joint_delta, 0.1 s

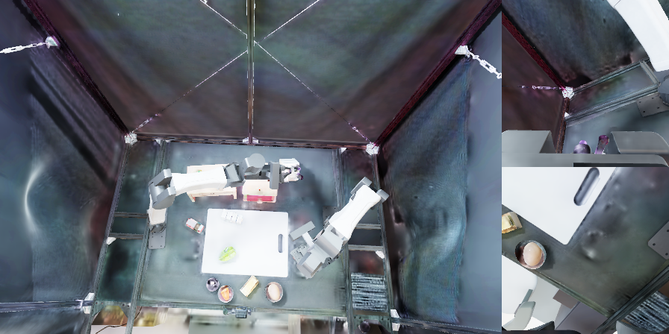R joints 51 73 78 -88 0 106, -194 -259 201, -9 9 -99, 52 -85 -12, 73. L joints 16 110 88 6 11 35, 183 -174 222, 12 -96 -26, -86 3 -51, 14. Camera -277 -31 1345, 39 1 -92, 2 -100 0

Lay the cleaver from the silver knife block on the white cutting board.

R500500500500500500499 L497484507498493496486
